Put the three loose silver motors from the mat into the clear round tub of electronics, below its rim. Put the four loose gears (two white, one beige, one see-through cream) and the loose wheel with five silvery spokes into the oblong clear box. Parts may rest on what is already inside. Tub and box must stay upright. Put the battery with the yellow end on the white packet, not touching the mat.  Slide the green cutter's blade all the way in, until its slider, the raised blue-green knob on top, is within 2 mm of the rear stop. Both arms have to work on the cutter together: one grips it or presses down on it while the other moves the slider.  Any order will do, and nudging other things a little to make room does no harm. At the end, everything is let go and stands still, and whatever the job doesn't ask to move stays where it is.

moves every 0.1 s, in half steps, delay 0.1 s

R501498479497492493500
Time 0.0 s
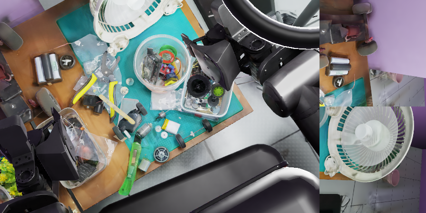C580 R517769348448559562577502563105e598731249 L425768293473559576594499534105e474733176

R502494459491484486500
R502486430486474476500
R502482412483468470500e539484557
R498474408483464470500e529484570
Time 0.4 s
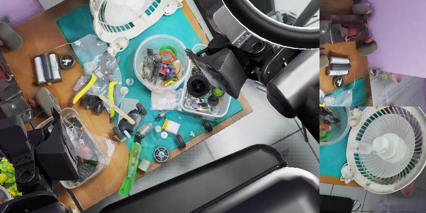C580 R519768334450573546567498575105e602730255 L425768293473559576594499534105e474733176

R502476412484464468500
R500476413483464470500
R497476411483464470500
R514478404480460463500e526414674
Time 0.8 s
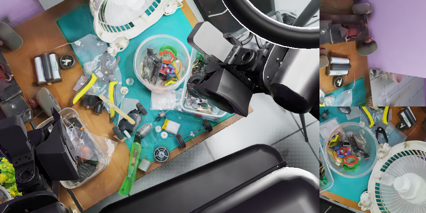C580 R518766319456585529550496587105e605725269 L425768293473559576594499534105e474733176

R523474387476454454500e506400686
R530470392476456454500e495396673
R538468404478460455500e488396659
R542472440484472463500e489414621
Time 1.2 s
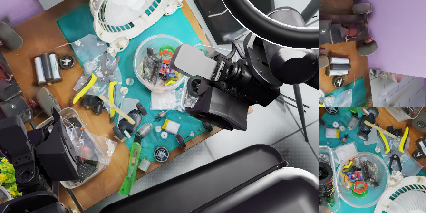C580 R516764303464592512531500595105e606717286 L425768293473559576594499534105e474733176

R541482474491484471500e494438579
R525494501497494484500e497468539
R507500505
hold
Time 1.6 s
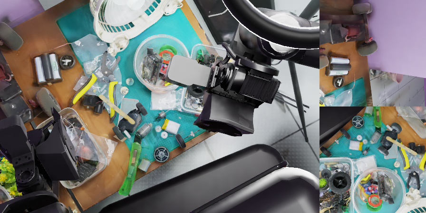C580 R521762299475597506525500597105e605709298 L425768293473559576594499534105e474733176

hold
hold
hold
R490516489501500497460
R481532478499498494460
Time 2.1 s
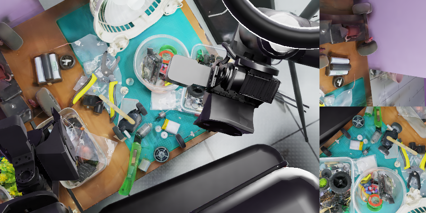C580 R521763299476597507525500597098e603710298 L425768293473559576594499534105e474733176

R465558459497496490460
R455572453497496488470e440512509
R452580441495494485483e430508512
R455580448498494483492
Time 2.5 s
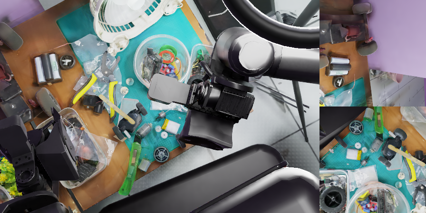C580 R514774292482598504523500597054e595713297 L425768293473559576594499534105e474733176

R452582446497494484500
R451582444497494484500
R451578444498496486500e411506490
R453578445496496487500e412498492
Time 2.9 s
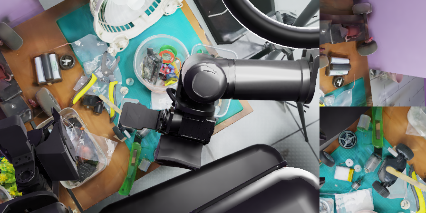C580 R503792280494600501521501598049e577717294 L425768293473559576594499534105e474733176

R467560465498494487500
R476544474500496491500
R485522487
R495508494e486494502
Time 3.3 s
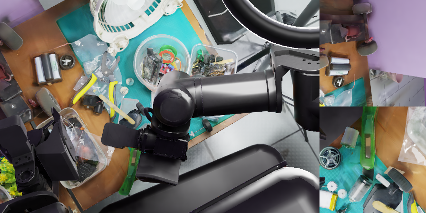C580 R499801274499600500518500598049e566717292 L425768293473559576594499534105e474733176

Re495494507
hold
hold
hold
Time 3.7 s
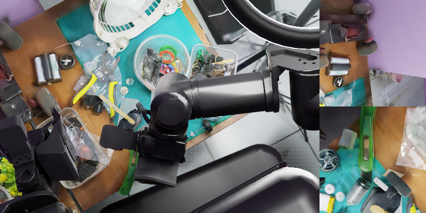C580 R498802274500600500518500598049e565717293 L425768293473559576594499534105e474733176

hold
R501520502
R502540504
R504544503
R502538499
R501526497
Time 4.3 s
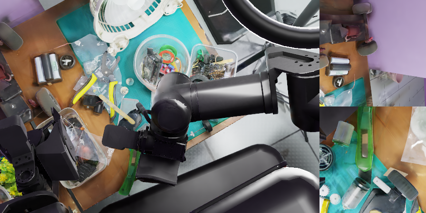C580 R499809275499600500518500598049e564717292 L425768293473559576594499534105e474733176

R501514497
R496506497500500500460e491494504
R496502497500500500460e492494506
R498500501500498500462
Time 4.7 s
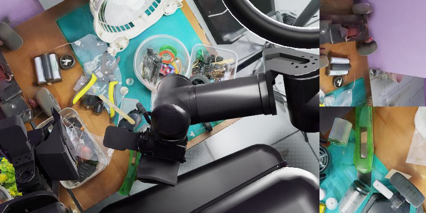C580 R499811275500600500518500598039e563717292 L425768293473559576594499534105e474733176

R500500500500500500462
R498500501500500500462
hold
hold
hold
